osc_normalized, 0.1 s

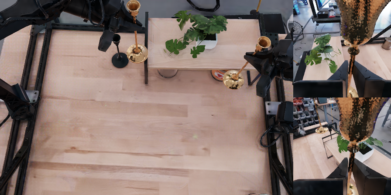R 102 -256 324, 49 77 -41, 84 -54 0, 5. L 153 47 368, -7 -91 -41, -100 8 -1, 5. Camera -263 0 999, 33 2 -94, 5 -100 0

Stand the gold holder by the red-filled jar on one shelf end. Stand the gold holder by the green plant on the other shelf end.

[0.036, -0.016, 0.010, -0.001, -0.003, -0.014, 1.00, 0.041, -0.023, 0.005, 0.002, -0.001, 0.021, 1.00]
